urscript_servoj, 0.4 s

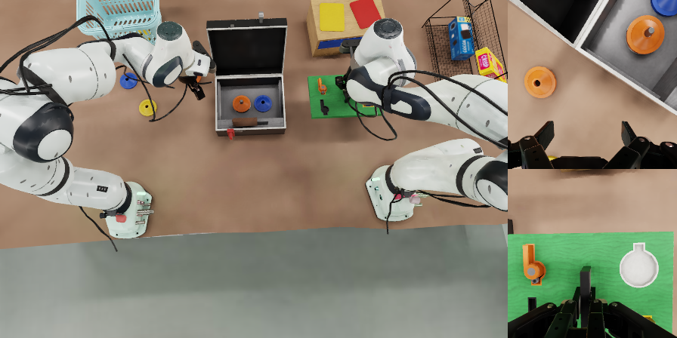R joints 13 -27 16 -157 9 132 23, 322 -348 192, 0 0 -100, -3 -100 0, 13. L joints -12 4 -26 -137 5 140 17, 393 227 135, 0 2 -100, -85 -53 -1, 89. Camera -156 16 1217, 20 0 -98, -6 -100 -1
servoj([0.2327, -0.4694, 0.2779, -2.7439, 0.1582, 2.3083, 0.4084]) # right
rq_move(217) # right
servoj([-0.2127, 0.0672, -0.4539, -2.3893, 0.0845, 2.4361, 0.2923]) # left
rq_move(0) # left

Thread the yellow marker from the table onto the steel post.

rq_move(254) # right
servoj([-0.1483, -0.0658, -0.3829, -2.5743, -0.0174, 2.5166, 0.5242]) # left
